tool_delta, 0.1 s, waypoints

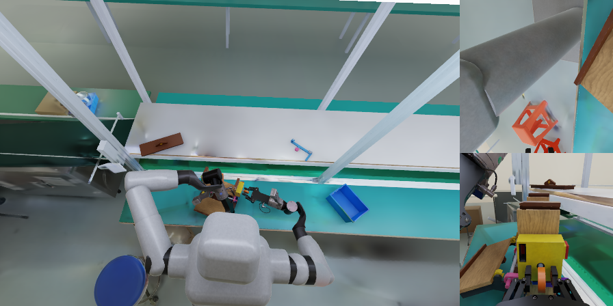R 107 1054 339, -94 -2 35, 35 0 94, 27. L 35 1007 187, 38 70 -60, 12 61 79, 24. Camera 1196, 1 87 49, 100 -2 0

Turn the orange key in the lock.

R500500465499500500501 L500500500500500500501
